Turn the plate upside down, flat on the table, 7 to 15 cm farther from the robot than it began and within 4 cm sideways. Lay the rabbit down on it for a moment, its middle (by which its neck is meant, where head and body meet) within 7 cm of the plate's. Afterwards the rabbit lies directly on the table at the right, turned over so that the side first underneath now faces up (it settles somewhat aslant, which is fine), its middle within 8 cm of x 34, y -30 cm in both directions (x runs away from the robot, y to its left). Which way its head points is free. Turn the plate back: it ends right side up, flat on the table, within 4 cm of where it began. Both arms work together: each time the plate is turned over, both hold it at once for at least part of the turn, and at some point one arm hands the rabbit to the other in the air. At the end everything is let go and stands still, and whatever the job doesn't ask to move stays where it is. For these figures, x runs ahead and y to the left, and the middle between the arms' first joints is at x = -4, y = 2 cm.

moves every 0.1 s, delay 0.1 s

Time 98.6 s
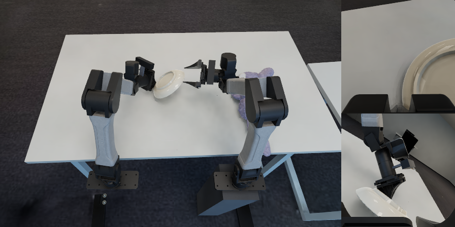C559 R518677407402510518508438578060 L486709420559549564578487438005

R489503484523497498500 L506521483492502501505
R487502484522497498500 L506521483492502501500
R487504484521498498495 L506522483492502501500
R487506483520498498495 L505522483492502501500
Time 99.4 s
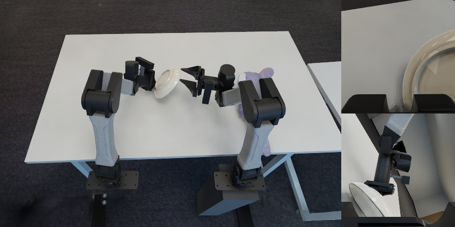C559 R513672403402500518507407535049 L486709420559549564577487438008

R491513491519503497500 L505522484492501502500
R492510494521504496500 L505522484492501502500
R494508496521506496495 L505522484492501502500
R496505498523506496494 L505522484492501502500
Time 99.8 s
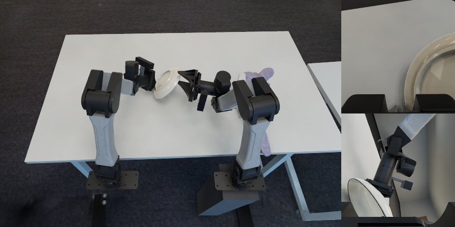C559 R510674402402497520506401515048 L486709420560549564577486438009

R499505498517505497500 L505522484492501502500
R501506498509504497500 L505522484492501502500
R502506496504503498500 L505522484492501502500
R502506495502502498500 L505522484492501502500
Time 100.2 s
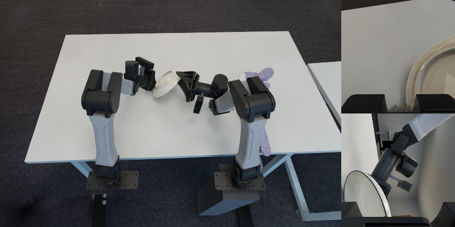C559 R509673403403496523505400500043 L486709420560549564577486438009

R502506495 L505522484492501502500
R502506494 L505522484492501502500
R501504495 L504522484492501502500
R500501497 L504522484492501502500
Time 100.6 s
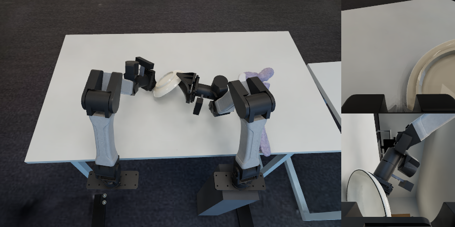C559 R509675401403497524503400500043 L486709420560549564577486438009

L505522484492501502500
R500498499 L505522484492501502500
R500498499 L504522484492501502500
R500497500 L505522484492501502500
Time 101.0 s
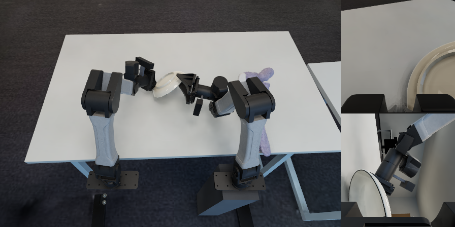C559 R509676401403497524503400500043 L486709420560549564577486438009

R500497500 L505522484493501502500
R500496500 L504522484492501502500
R500496500 L504523483492501502500
R500496500 L504522483492501502500
R500496500 L504523483492501502500
R500496500 L505523483492501502500
R500496500 L504523483492501502500
R500497500 L504523483492501502500
R500497500 L504523483492501502500
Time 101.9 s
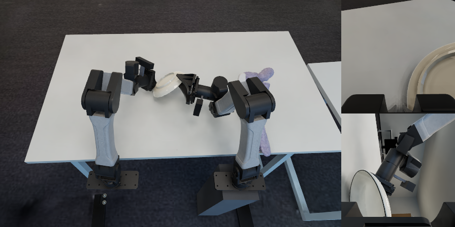C559 R509676401403497524503400500043 L486709420560549564577486438009

R500498500 L504523483492501502500
L504523483492501502500
L504523483492501502500
L504523483492501502500
R495498506503505498500 L504523483492501502500
R490498512505510497500 L503523484492501503500
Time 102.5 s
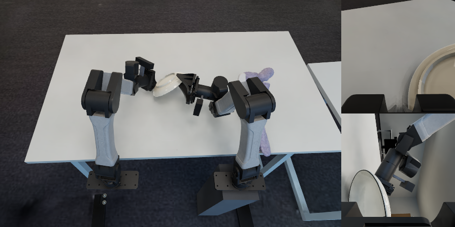C559 R509675401403497524503400500043 L486709420560549564577486438009

R488500514504513493487 L503522484492501503500
R490503515500515491487 L503521485493501502500
R495501515501516490483 L503519487494500502500
R498498516502516489488 L503518488494500502500
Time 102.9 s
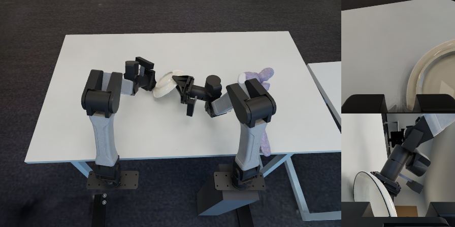C559 R505678402406507533495400505025 L486709420560549564577486438009

R500496515501516489478 L502516489495500502500
R501493514500516490487 L502513491496500502500
R500491514498515491489 L502510493497500502500
R501490515496515491490 L502506495498500502500
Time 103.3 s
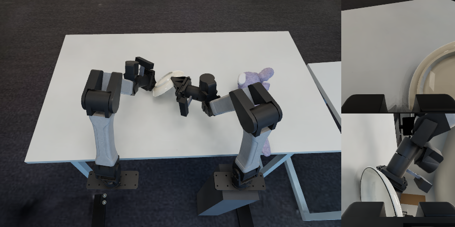C559 R504679403412520544483402510010 L486709420559549564578486439009

R505488514492511499490 L501493498499500502500
R508487512489507507490 L501480500500500502500
R510485510486504513490 L500466500503501501500
R509483508484501517491 L500454501507501500500
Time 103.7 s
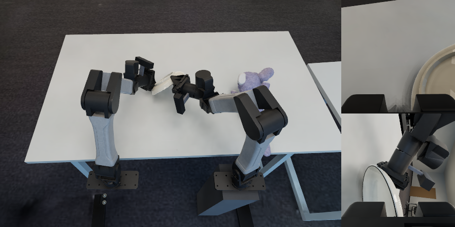C559 R504678404417527549482404523010 L485709418559553562578484440009

R509482508484500517491 L500440503512502499500
R507480507485498517491 L499428504516502499500
R504479505488497516491 L498428503517502499500
R504477505489496515491 L497432500516503499500
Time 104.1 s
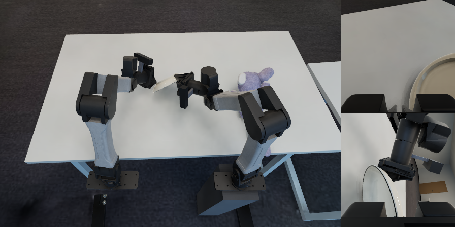C559 R508677405415525547496409541010 L486696417560548564577486438009

R504475505490496515491 L495437496515503500500
R504473506491496515491 L494440495515502500500
R505472508491496515491 L492437494516502500500
R506470509492496515491 L491436492517502500500
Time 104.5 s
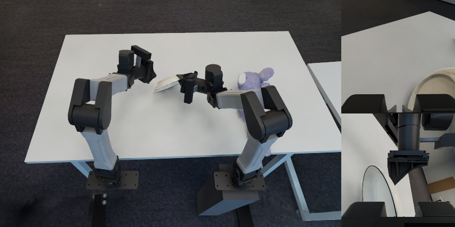C559 R510677405412521543506417555010 L486683414563541566575490434009

R506469510493497515491 L490438491517502500500
R506471510493497515491 L490439488517502500510
R507473509492496515491 L490441485518502500510
R507476509491496514491 L491444484517502499500
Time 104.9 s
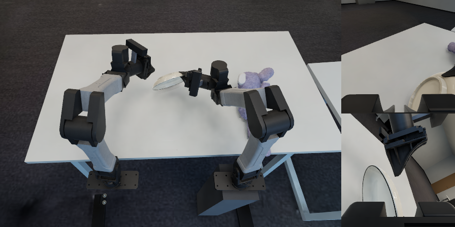C559 R513672406410514541517424563010 L485669410565533569573497432021

R508480510489496514491 L491445480520502499511
R508483510488496514491 L491445476522503499512
R507487510489496513491 L492451477521503499505
R509491511486496514491 L494460477524503499510
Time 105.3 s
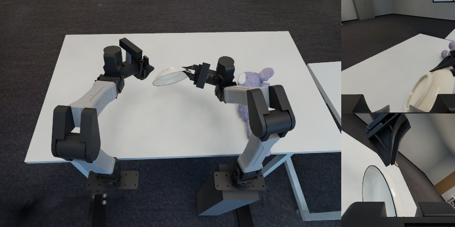C559 R515666407408506539525432569010 L483659404567522570572504430032

R511493511483496515491 L495471475526504498513
R512494511482496515491 L497493478523503499515
R511494510483496514491 L499505485519503499508
R508496509484496512491 L500511491515502499500
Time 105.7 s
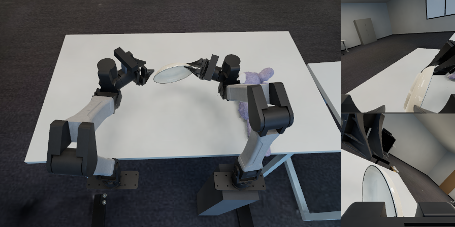C559 R519663409407497537533447578010 L483655397571500570568521430054

R506499508487497509491 L500509495510501500500
R506500509489498508491 L499510499506500500500
R507500510491498507491 L500504501507500500500
R508499511492499506491 L500501502507500500500
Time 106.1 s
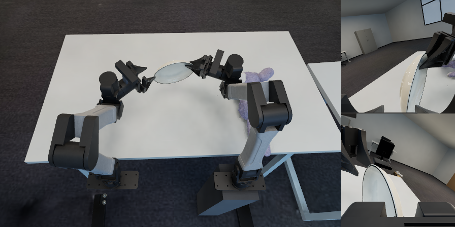C559 R519662409406493535534459584010 L484660395573494568567526431052

R508499511492500506491 L500501501505500500500
R508499511493500505491 L500499502505500500500
R507499512494500505491 L500498502506500500500
R508500512494500505491 L501499502506500500500
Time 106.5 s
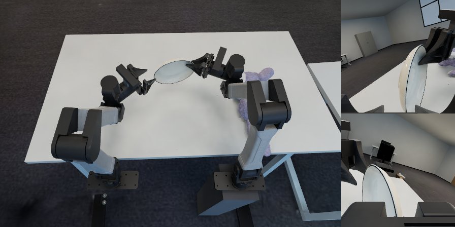C559 R520661409407491534535466587010 L484663396573493568567527431052

R508501512495500504491 L500498501505499500500
R507502511496501503491 L500494501504499500500
R506501511 L499490501505499500500
R506501511 L499488502505499500500
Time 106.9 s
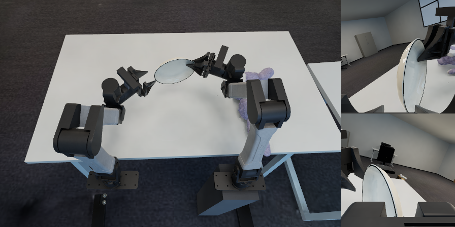C559 R520661409407490534536471589010 L484666396573493568567528431052

R506501511 L499489502505499500500
R506501510 L499489502505499500500
R504500506 L499490502504499500500
R501499503 L499492502503499500500
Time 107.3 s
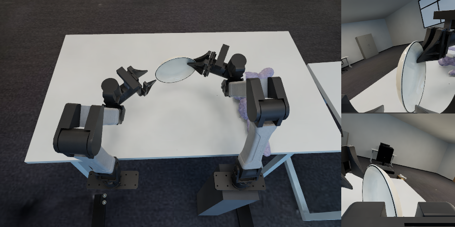C559 R522661412407490535537472589010 L484665396573491568567529431052

L499493502
L499493502
L500494501
L500494501
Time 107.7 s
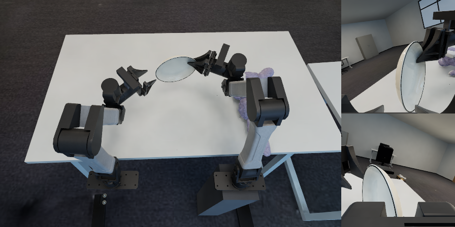C559 R522661412407489535537472589010 L484664396573491567567529432052

L500494501
L499494501
L499495501
L500495501
L500495501
L500496501
L500497501
L500498502
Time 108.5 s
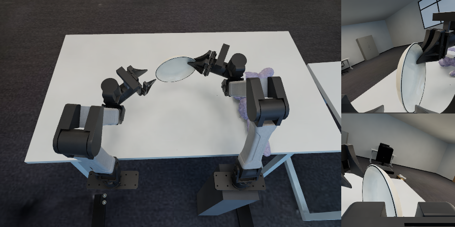C559 R522661412407489535537472588010 L484664396573490567567530432052

L500498502
L500498501
L500500501
hold
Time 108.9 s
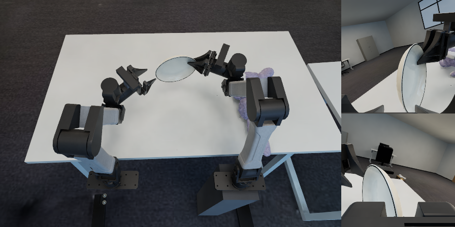C559 R522661412407489536537472588010 L484663396573490568567531432052

hold
L509503507497499499500
L518505514495499498500
L517507513495499498500
L516514514493498499495
L514517514492498499495
